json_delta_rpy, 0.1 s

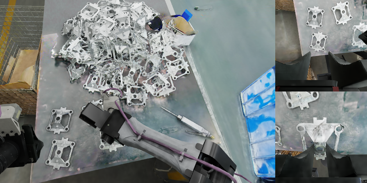R 288 60 89, 33 10 -94, -9 -99 -14, 27. L 279 278 249, 62 -10 -78, -17 -99 0, 46. Camera 124 -4 763, 43 -11 -90, -25 -97 0

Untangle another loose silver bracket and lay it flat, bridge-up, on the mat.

{"right": {"position": {"x": -5.3, "y": 12.2, "z": -3.1}, "rotation": {"roll": -1.5, "pitch": 0.6, "yaw": 1.4}, "grip": 0.00}}
